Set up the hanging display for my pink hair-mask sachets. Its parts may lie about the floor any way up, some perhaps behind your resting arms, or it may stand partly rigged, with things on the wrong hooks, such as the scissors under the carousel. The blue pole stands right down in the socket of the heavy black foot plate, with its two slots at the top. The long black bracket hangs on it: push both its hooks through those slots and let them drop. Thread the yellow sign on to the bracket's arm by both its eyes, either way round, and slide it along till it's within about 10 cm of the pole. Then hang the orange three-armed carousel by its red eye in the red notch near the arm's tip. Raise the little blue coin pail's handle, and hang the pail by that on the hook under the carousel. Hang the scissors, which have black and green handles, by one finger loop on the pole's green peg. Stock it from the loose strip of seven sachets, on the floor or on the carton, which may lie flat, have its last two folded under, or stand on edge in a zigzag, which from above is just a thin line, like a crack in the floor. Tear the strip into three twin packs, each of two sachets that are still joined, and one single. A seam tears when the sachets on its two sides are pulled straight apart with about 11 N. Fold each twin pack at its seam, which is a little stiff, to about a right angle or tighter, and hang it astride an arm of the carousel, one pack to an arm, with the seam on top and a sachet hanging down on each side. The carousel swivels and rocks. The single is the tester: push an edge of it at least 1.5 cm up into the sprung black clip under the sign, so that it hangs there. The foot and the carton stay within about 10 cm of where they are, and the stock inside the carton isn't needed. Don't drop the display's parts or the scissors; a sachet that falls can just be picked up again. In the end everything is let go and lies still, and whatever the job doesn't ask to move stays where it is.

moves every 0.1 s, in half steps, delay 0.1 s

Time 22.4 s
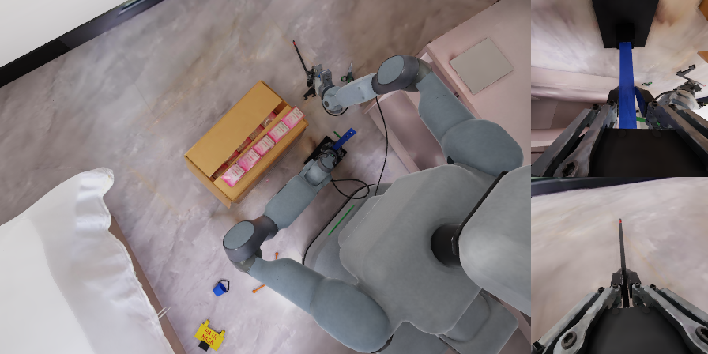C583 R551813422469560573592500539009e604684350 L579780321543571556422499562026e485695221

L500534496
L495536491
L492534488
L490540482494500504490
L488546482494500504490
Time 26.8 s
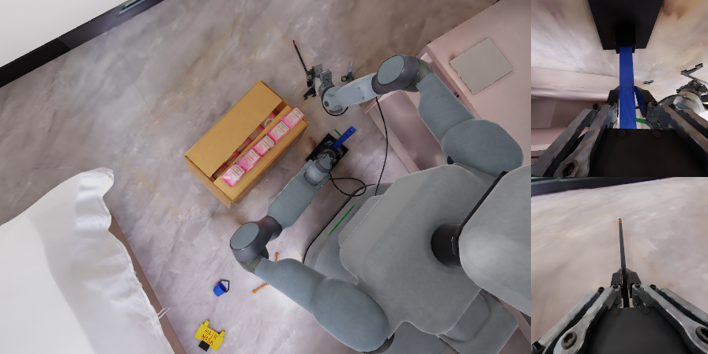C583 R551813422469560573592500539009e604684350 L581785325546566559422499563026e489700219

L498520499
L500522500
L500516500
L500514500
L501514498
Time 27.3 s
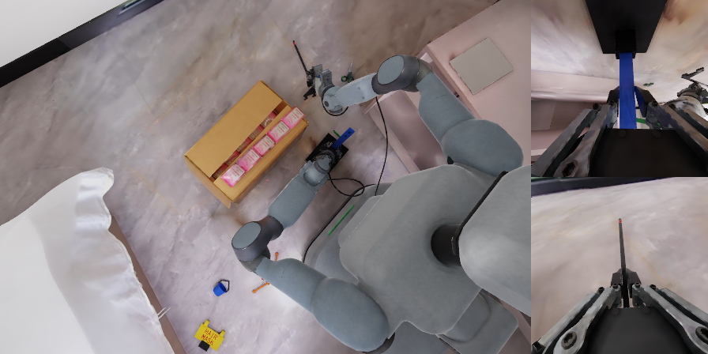C583 R551813422469560573592500539009e604684350 L581789324546566559422499563026e491702219

L499512497e509512491
L499512497e509512491
L498512499
L498508499
hold
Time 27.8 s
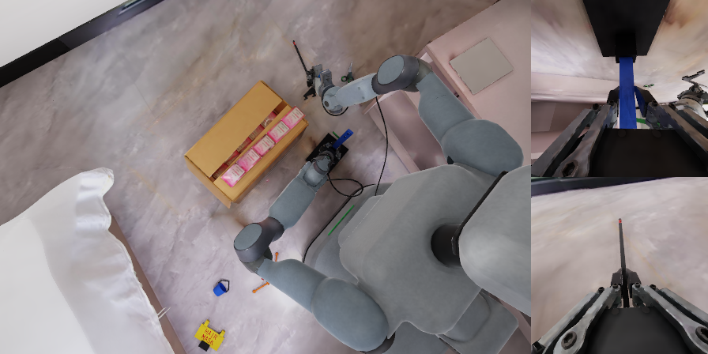C583 R551813422469560573592500539009e604684350 L580791324546566559422499563026e492703218

L499504497
L499504497
L498504499
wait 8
L499500497500500500534
L499496497500500500534
L502524501498500499530
L510550507500498500512
L509552504
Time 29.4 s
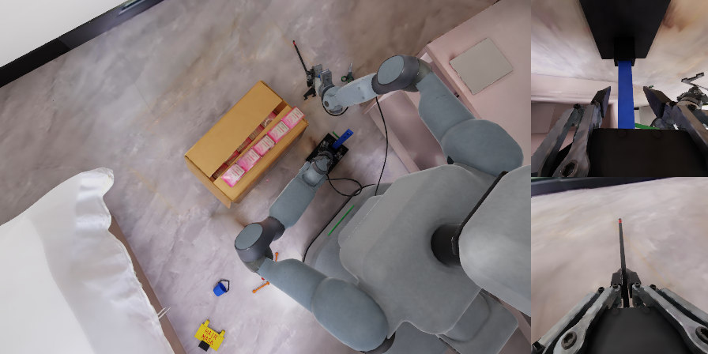C583 R551813422469560573592500539009e604684350 L580794325546567559422499562057e493704219

L508550501
L504544506
L506542501
L504528500498500499500e521518496
L505520502e520516494
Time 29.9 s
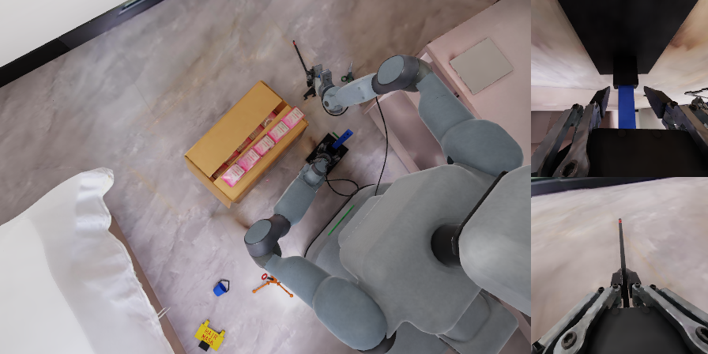C583 R551813422469560573592500539009e604684350 L581807325545567559421498562058e499708221

L506514505
L505512504
L505510502
L507510503
L508510501
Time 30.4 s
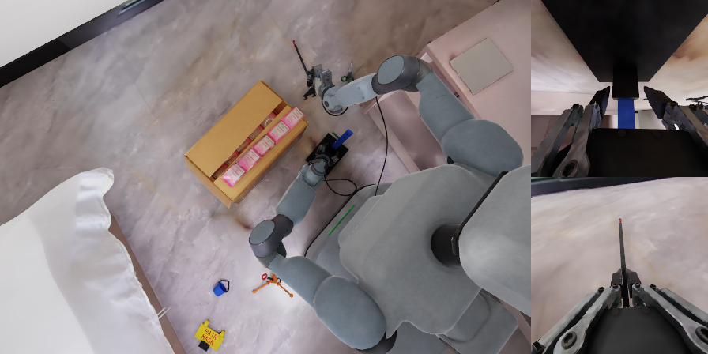C583 R551813422469560573592500539009e604684350 L580812325545568559421499561058e503711220

L508508501
L505506502
L507500503
L507496503
L508494501
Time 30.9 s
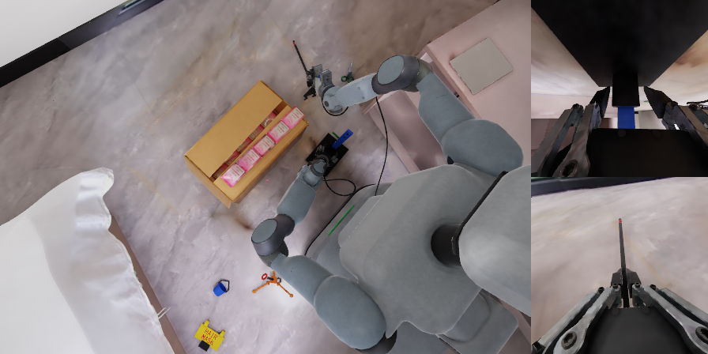C583 R551813422469560573592500539009e604684350 L580815325544568558421499561058e504712221

L508492501
L506494501
L504496502
hold
hold
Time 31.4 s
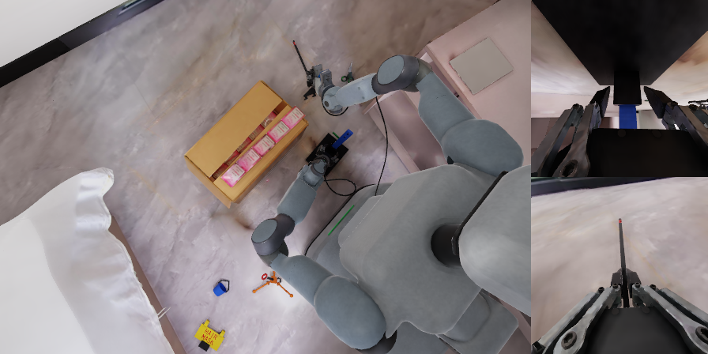C583 R551813422469560573592500539009e604684350 L581814325545567559421499562058e504712221

hold
L504498502500500500460
L506498501500500500460
L504500500500500500460
L502500501500500500460
L499498488500502500460
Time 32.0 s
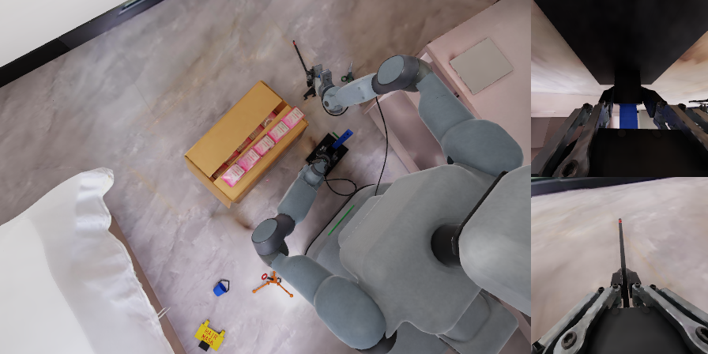C583 R551813422469560573592500539009e604684350 L582814325545567559421499562042e504712221

L494496475500506500460
L489496460500508500490
L487496457500510500490
L487496457500510500490
L487496461500510500490
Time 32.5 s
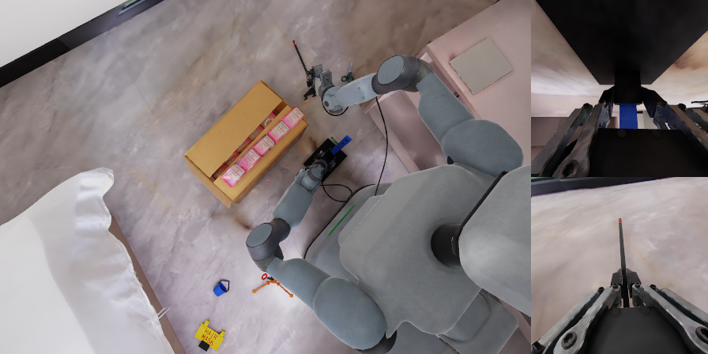C583 R551813422469560573592500539009e604684350 L579814318548568556425499566042e500710218

L492496474501506498490
L492498479501506498490
L493498477
L491498476500504500490
L493498481
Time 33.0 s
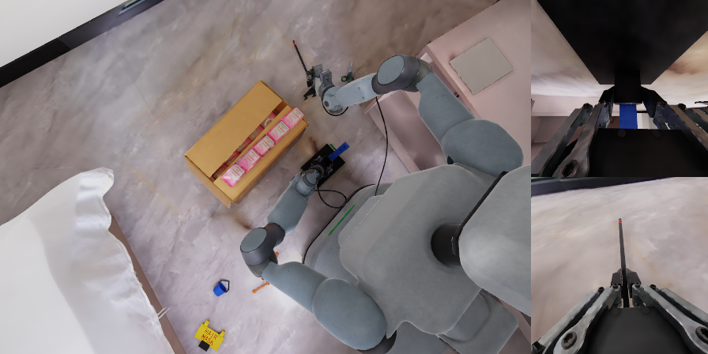C583 R551813422469560573592500539009e604684350 L577814311551567553429499570042e496708214

L496500485500504500490
L496500485e487488505
L494500484500504500490e487486505
L492502483
L495502487
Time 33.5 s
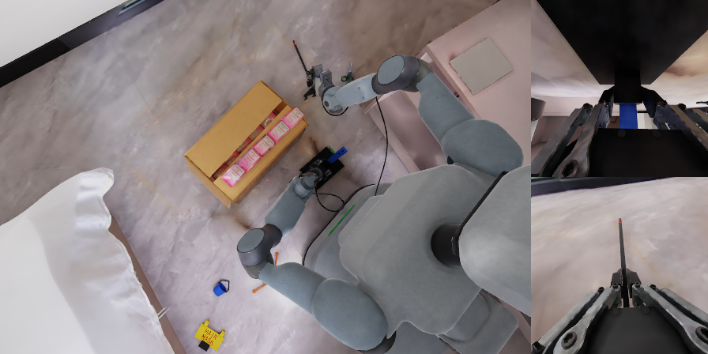C583 R551813422469560573592500539009e604684350 L576814308553567552430499572042e493706214

L495502491
L498502495
L498502495
L498502495
L497502497
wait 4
L499502497500502500518
L499502497500502500518
L498502499500500500517
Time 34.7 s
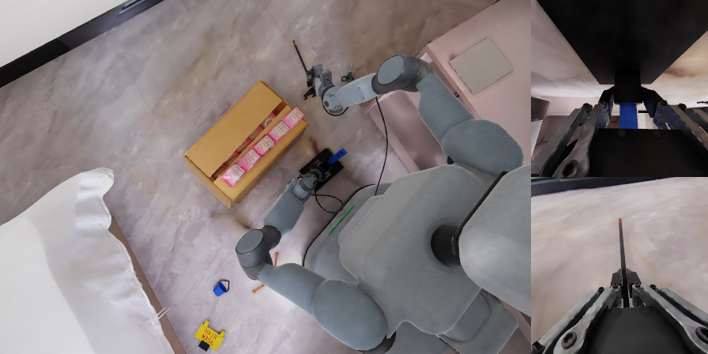C583 R551813422469560573592500539009e604684350 L575814306553567551431499573048e493706213

L499498506500500500506
L499498506
L500498504
L501498503
L484470486
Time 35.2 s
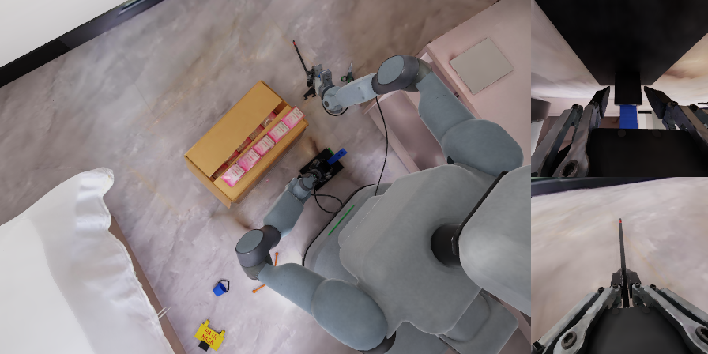C583 R551813422469560573592500539009e604684350 L575814306553567551431499573059e491705212

L467442472
L459420469
L470408473
L484394482502500501500
L489388486
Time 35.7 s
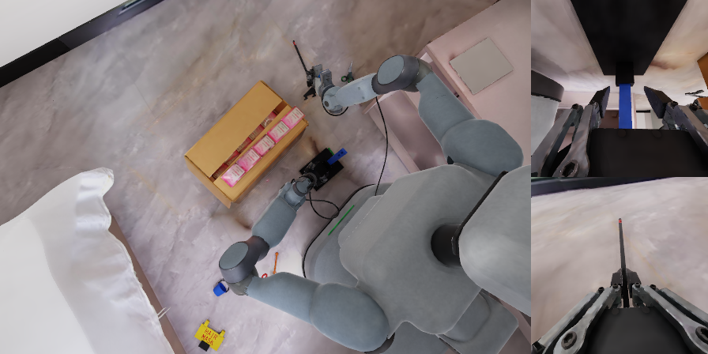C583 R551813422469560573592500539009e604684350 L567801300553568551431500572059e482697205

L496382489500502500500e455438478
L492386490e459438479
L492386490
L491388487499502502500
L491386487
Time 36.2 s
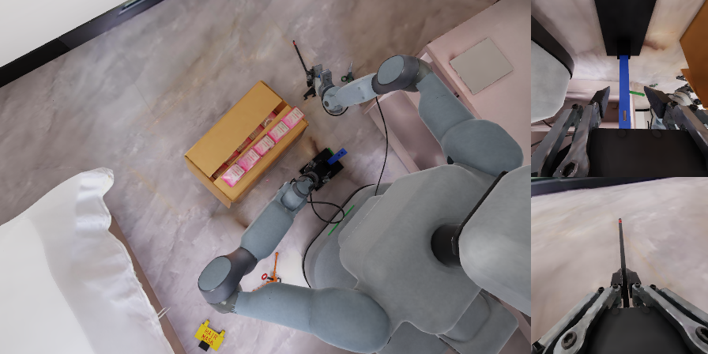C583 R551813422469560573592500539009e604684350 L562773296551570550431500572059e471681197

L492384490
L491386487501502503500
L491386487
L496428494
L501474498
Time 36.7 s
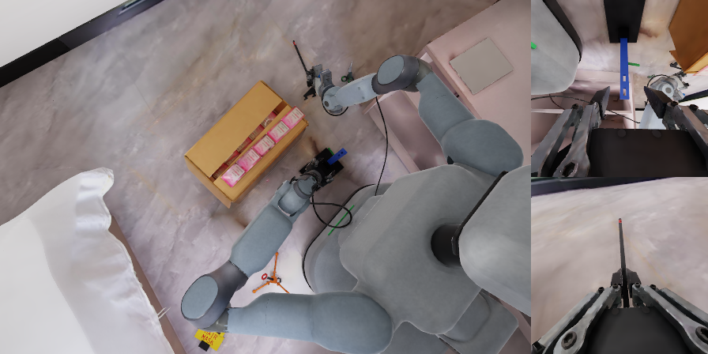C583 R551813422469560573592500539009e604684350 L559746293551571549431499573059e466669190

L502500496
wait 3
R497498501e501498503
R494494499501496498491e501496503
R487490499502492496491e500492504
R481486498502488495491e498488505
R473482497505484494491e495484506
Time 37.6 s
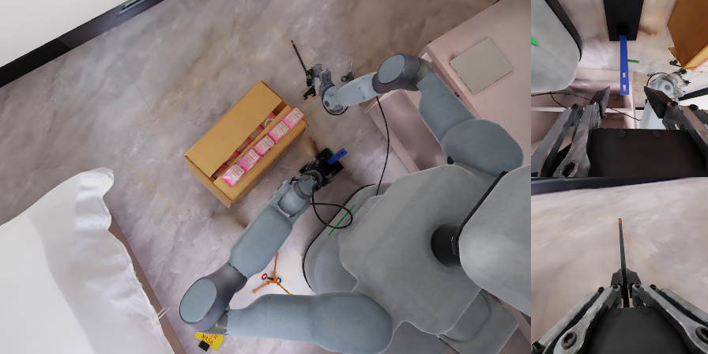C583 R549811422467560573590498543009e604682350 L559745293551571549432499573059e466668190

R469476497507480490491e496482509
R466472493508478488491e495478511
R461466494509476489491e495474511
R458464492512472488491e494472513
R457460489513470486491e496470514
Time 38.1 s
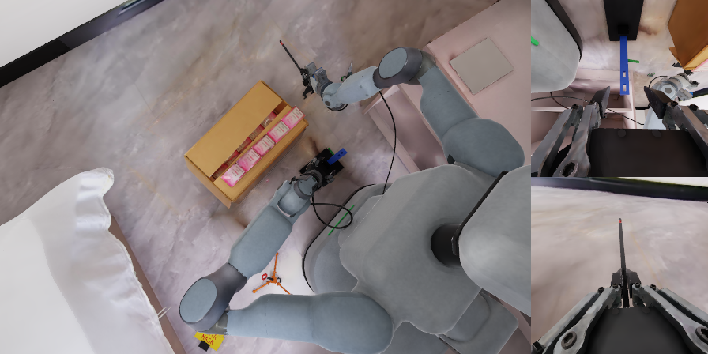C583 R541805421458558570579485559009e603677353 L559745293551571549432499573059e466668190

R455454488515468485491e496466514
R454450486517468486491e496464514
R453448483520466485491e496462514
R452444481521464483491e498460514
R451438478523462484491e501456513
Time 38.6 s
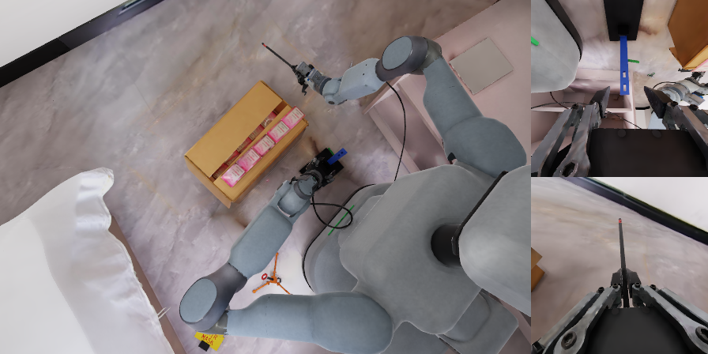C583 R530793418446554565555464576009e602669356 L559745293551571549432499573059e466668190

R452434474525462487491e501456513
R453434468527460488491e500456511
R455432462527460488491e501454512
R455428458529460489491e504452511
R456426452530458492491e505452509
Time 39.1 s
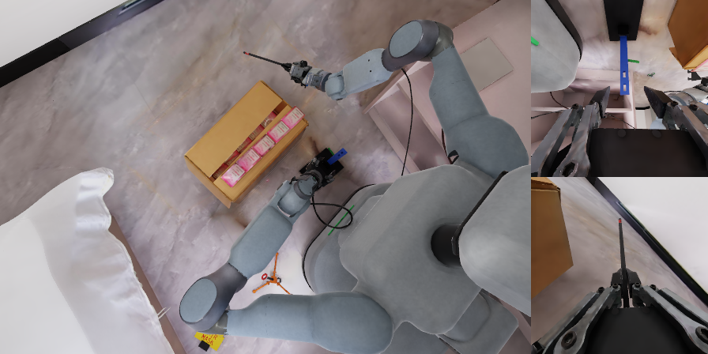C583 R517776411430546554520440577009e603658359 L559745293551571549432499573059e466668190

R459426444531458494491e505452509
R463424440533460495492e507452508
R466424430532458497492e508452506
R469422423530458501492e509452504
R477424419530460502492e512452503
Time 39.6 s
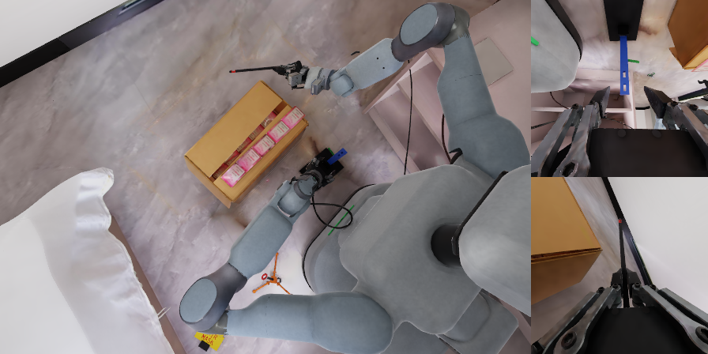C583 R507756396414536536490419558009e605647361 L559745293551571549432499573059e466668190

R480426412527458503492e512454503
R485426406526458505492e513454501
R492426405525460507492e515456500
R499430399524462511492e515460500
R506432398521462512492e514462498
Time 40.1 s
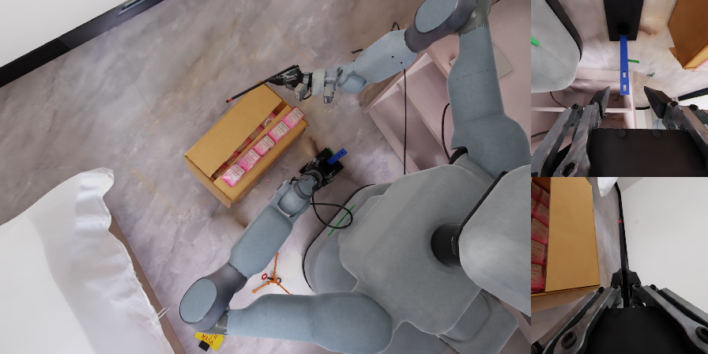C583 R502737373404526508477407529009e608636361 L559745293551571549432499573059e466668190

R514438396519462511492e514462498
R518438401517464510492e517464497
R525442401517466512492e517466497
R527444405514468513492e515470496
R529450410510470511492e512472497
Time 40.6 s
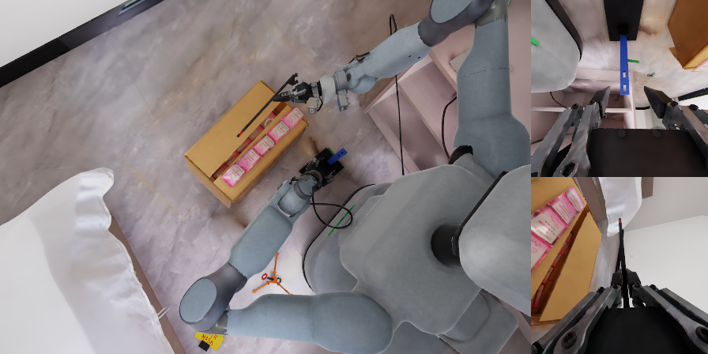C583 R506722346404517479481402505009e612627360 L559745293551571549432499573059e466668190

R531452417510472511492e513474495
R532458424508474510492e512478497
R532464433507478510492e512482497
R530468443507482510492e511484496
R527472451505484509492e508486497
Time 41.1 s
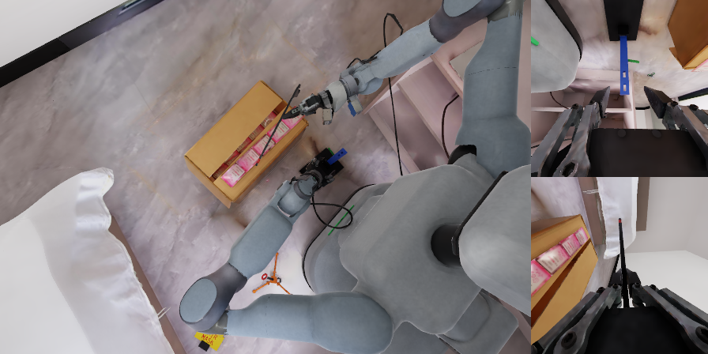C583 R513713328410512459490401494009e614622360 L559745293551571549432499573059e466668190

R520476461504486506492e505488498
R515482472502490505492e505492498
R509488484e503496499
R505496494e503498499
R502496496
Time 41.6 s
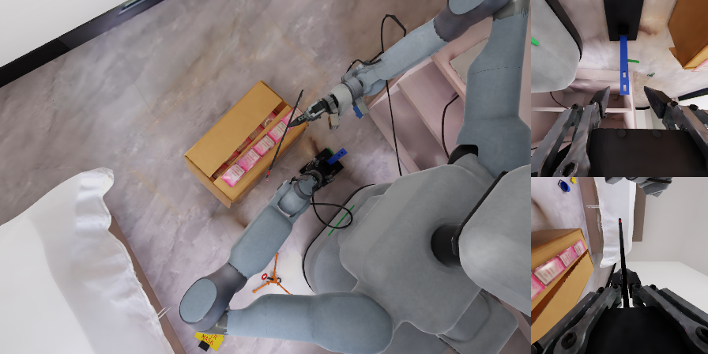C583 R518708320414509450496401490009e616620359 L559745293551571549432499573059e466668190

R499496497
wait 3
L489458506497494501460
L478418510495490502460
L470390522500488504468
L471390520499488506488e483430508
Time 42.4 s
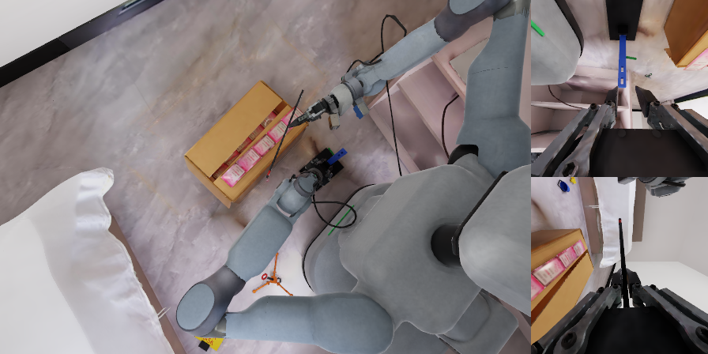C583 R518708319414508450496401490009e616620359 L556735293548573549428501569025e464664189

L472392518498488505500e483418514
L469394519499490508500
L469394521499488506500
L469390521500488504500e495380511
L461400533497486507500e502358521
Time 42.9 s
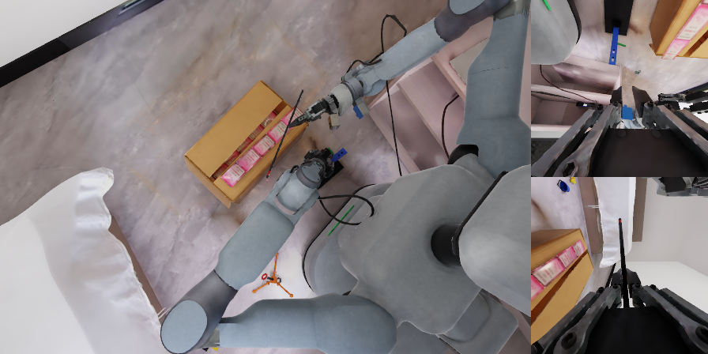C583 R518708319414508450496401490009e616620359 L550709296540577550420502561018e462646191

L454410545495484511500
L451438561495482511500
L454462569496482509500e518418548
L459480563495482506500e520430548
L459490567495482506500
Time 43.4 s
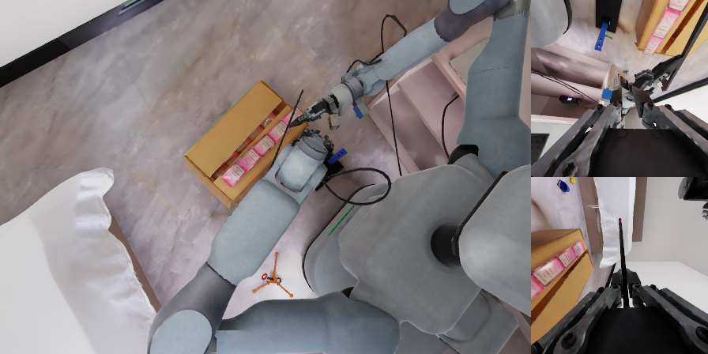C583 R518708319414508450496401490009e616620359 L542694306530581550413501550018e464620199

L462500571495484506500
L464504570495484506500e529446561
L463508567496486505500e534440557
L458510564497488507500
L464512556496488505500
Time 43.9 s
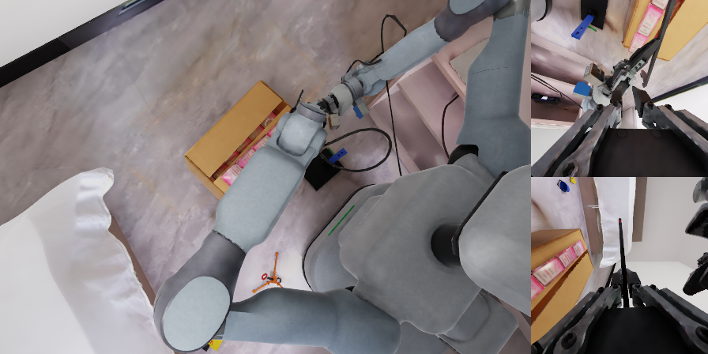C583 R518708319414508450496401490009e616620359 L534694324519585550407499538018e470607213

L478506538497492501500e527464532
L483510528e527460523
L478512525
L479514523
L487510520e524470520
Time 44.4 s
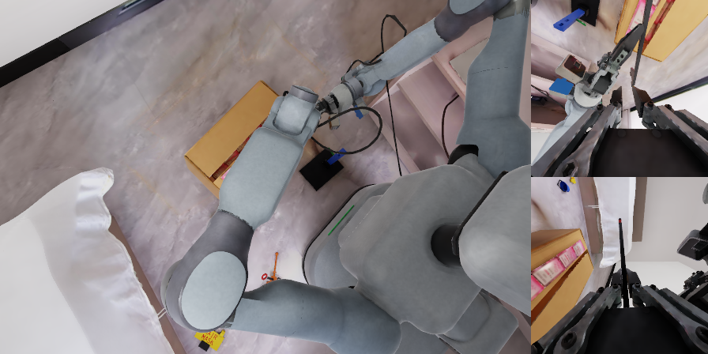C583 R518708319414508450496401490009e616620359 L529696332516586549406499534018e475601221

L491508516e531460518
L483506514
L485506513
L491508516e518484514
L493508515e520480518
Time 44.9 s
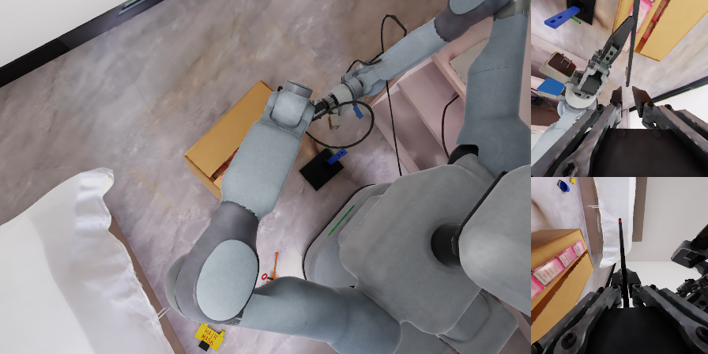C583 R518708319414508450496401490009e616620359 L526698335516586549406499533018e479597224

L490504508
L494500504
hold
hold
L503518508
L503532512498502499500
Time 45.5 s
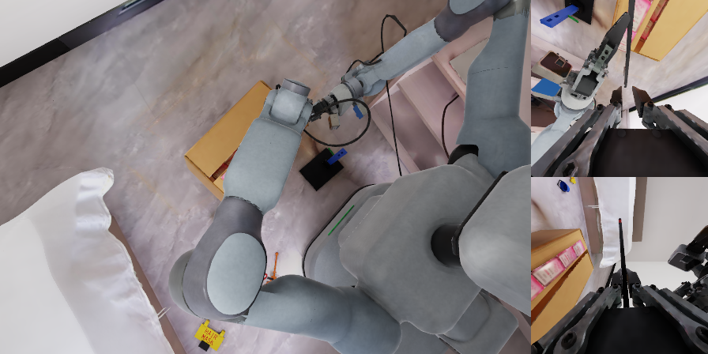C583 R518708319414508450496401490009e616620359 L526699337516586549406499533018e481595226

L501536507
L500526511
L503522512
L501520512
L499514506
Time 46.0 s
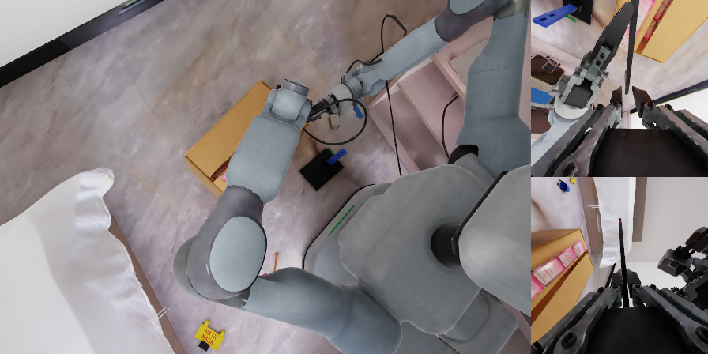C583 R518708319414508450496401490009e616620359 L527706339517586548406500534018e481598230

L499512506
L502512510
L502514510
L500514509
L499512506
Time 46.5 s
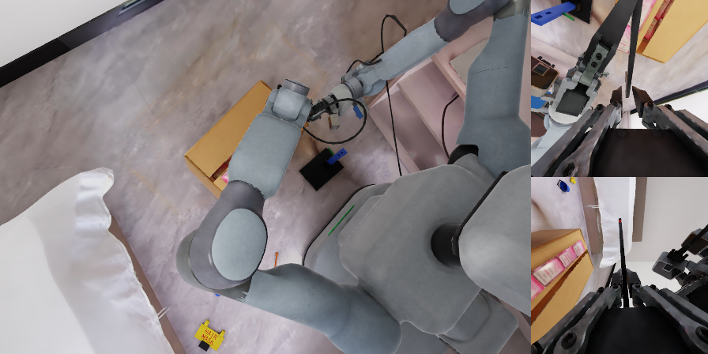C583 R518708319414508450496401490009e616620359 L527709340517586548406500534018e481600233

L500506504
L498502504
hold
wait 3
L498502504500500500481
L498504504500500500481
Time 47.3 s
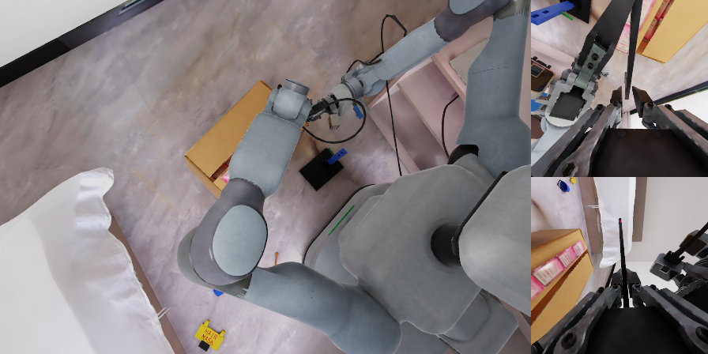C583 R518708319414508450496401490009e616620359 L527710341517586548406500534014e482601234

L499502502501500498489
L497502501500500500494
L497500501500500500494
L496500500500500500494
L496500500
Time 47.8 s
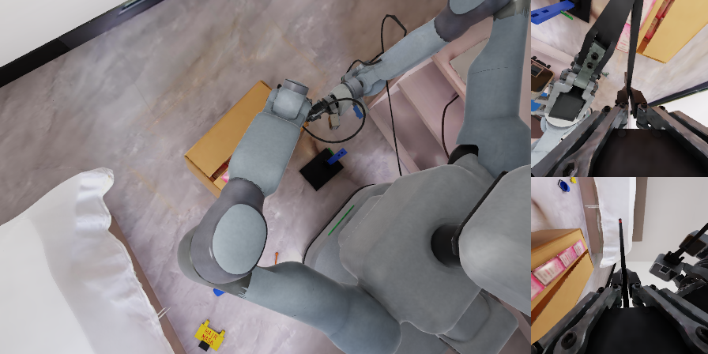C583 R518708319414509450496401490009e616620359 L528710341518586548406500535006e481601234

L496500500
L496500500
L496500500
L497502501
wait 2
R500500500500500500514
R500500500500500500509
R500500500500500500507
R501504503 L509496500
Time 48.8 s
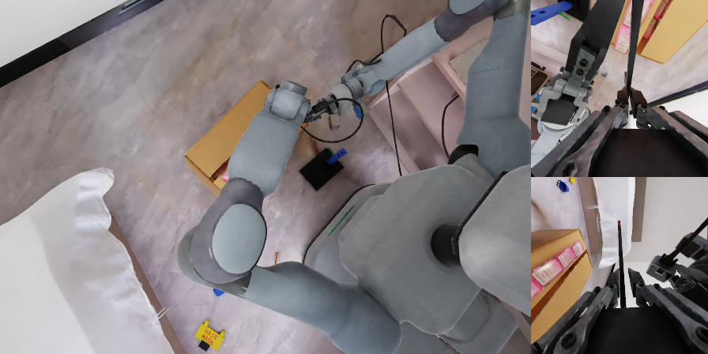C583 R518707319414508450497401490017e616620359 L526711342517586548406499534006e481601234

R501504503 L509496500
R501504503 L507496499
R522500514 L483502479
R545498527 L459504460
R540498529 L454508460499502502494
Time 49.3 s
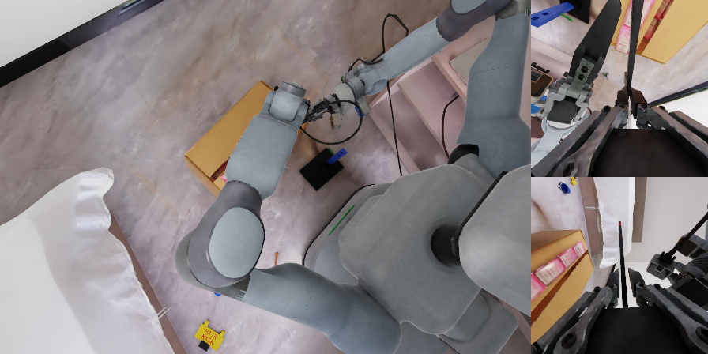C583 R519708319414508449496401490017e617619359 L526710341518586548406500535006e481601233

R519500517e542506499 L469512453499508502494
R504500506e537510501 L473516442499512502494
R498498505 L471518439497510501494
L476518437497510501494
R501502503 L478516437499510502494
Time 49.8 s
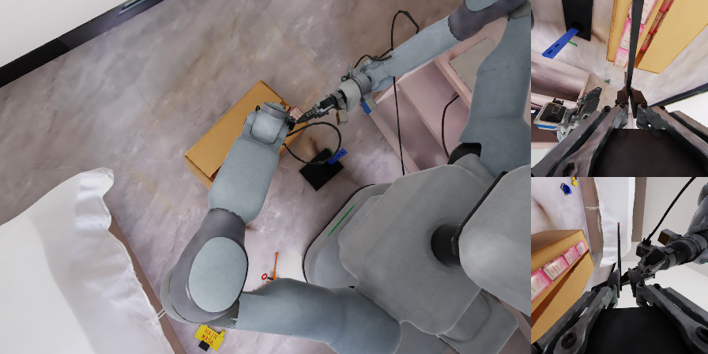C583 R524707323414508450496401490017e625620359 L516714327520586546409499542006e475601221

R503502503 L481516439497510501494
Re515506500 L489510460497506501494
Re515506500 L494508469499504502494
L499506469500506500494
L500508465
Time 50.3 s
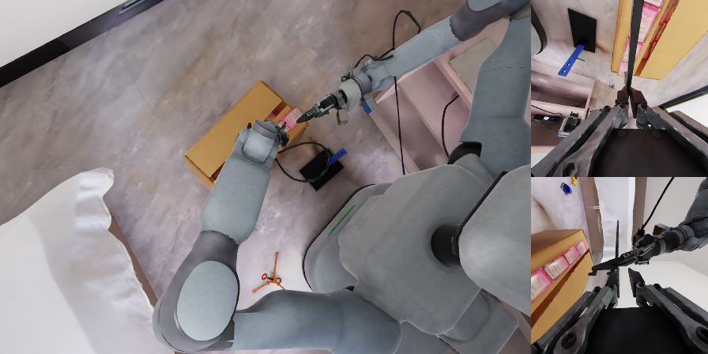C583 R525707323414508450496401490017e626620359 L513716316522587544412498548006e473600212

L499506473499502502494
L499504478
L497502481500504500494
L497502483
L498504484
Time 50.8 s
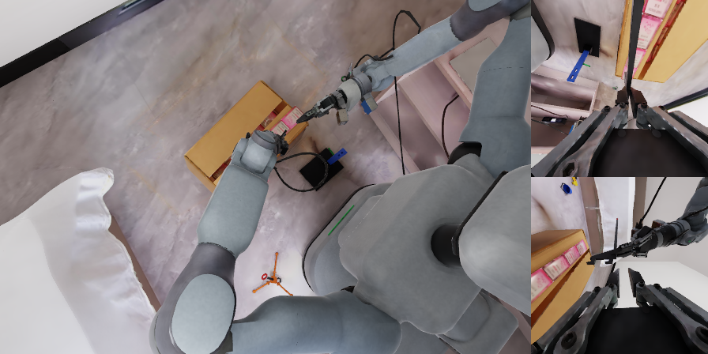C583 R524707323414508450496401490017e626620359 L513717310524587543414499550006e473600208

L500504485499502502494
L497504488
L497500492
hold
hold
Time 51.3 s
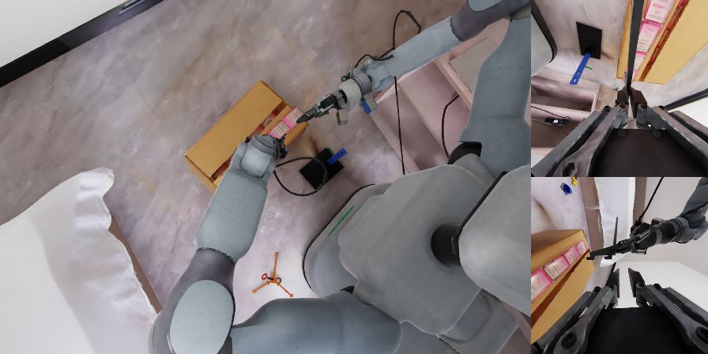C583 R525707323414508450496401490017e626621359 L513718307524587543414498551006e472600206

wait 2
L525516489500506500494
L548532480499510502494
L561540471497512501494
L564540470497514501494
L563540471498512499494
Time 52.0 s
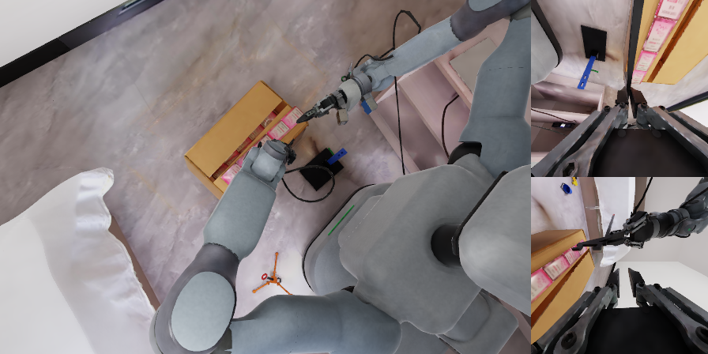C583 R525707323414508450496401490017e626621359 L521723303525588541418497556006e472601209

L563540471498512499494
L561538471497512501494
L563538471497514501494
L562538473498514499494e494532532
L562538473500512500494e495536535
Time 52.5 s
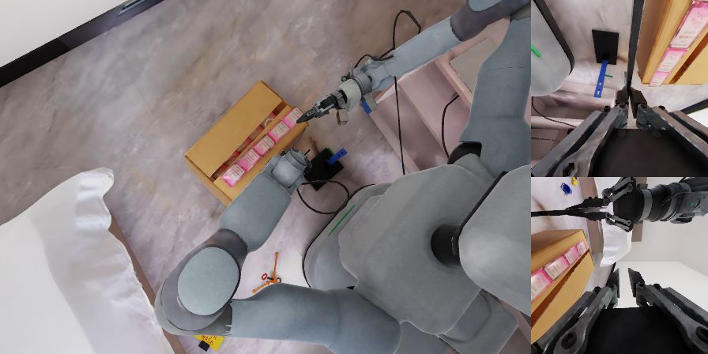C583 R525707323414508450496401490017e626621359 L535733297529588537424497565006e472606218

L564538474499512502494
L566536475497512501494
L565538487498510499494
L565542496498508499494e500560548
L556536501e498564539
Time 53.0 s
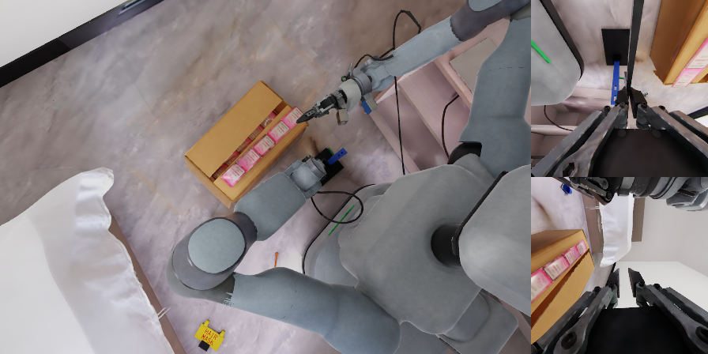C583 R525707323414508450496401490017e626621359 L550742292531589534431497572006e473614228

L549532513
L542528519
L537526519
L530522516e497556516
L517512510e490550498
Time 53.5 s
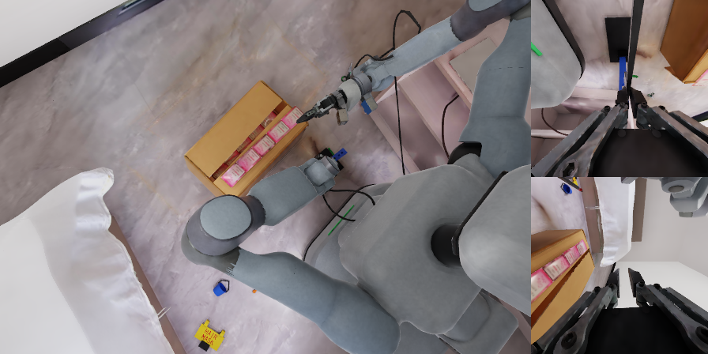C583 R525707323414508450496401490017e626621359 L561750295531589533432497573006e474625238

L517506512
L516504514
L517506512
L513506510
L510506511e500524504
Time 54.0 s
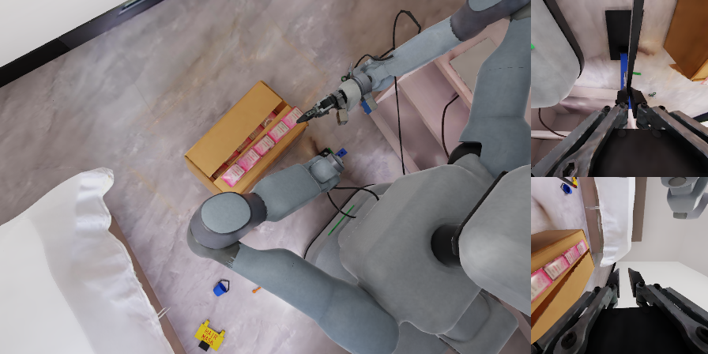C583 R525707323414508450496401490017e626621359 L565751297532589533432498573006e474632240

L510506511e499526502
L512504512
L509502509
L505500504
hold
